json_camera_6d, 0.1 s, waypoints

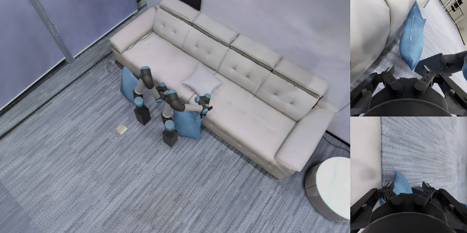R 344 4 2808, -13 86 49, -57 34 -75, 85. L -38 -172 2987, 45 82 36, -23 50 -84, 85. Camera 2933, 0 -45 -89
{"right": {"position": [0.344, 0.004, 2.808], "rotation": [0.812, 0.375, -0.447, -0.569, 0.340, -0.749], "gripper": 0.085}, "left": {"position": [-0.038, -0.172, 2.987], "rotation": [0.861, -0.295, -0.414, -0.232, 0.497, -0.836], "gripper": 0.085}}

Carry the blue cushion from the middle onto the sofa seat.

{"right": {"position": [0.344, 0.003, 2.808], "rotation": [0.814, 0.374, -0.444, -0.566, 0.345, -0.748], "gripper": 0.085}, "left": {"position": [-0.028, -0.157, 2.992], "rotation": [0.860, -0.295, -0.416, -0.237, 0.491, -0.838], "gripper": 0.085}}
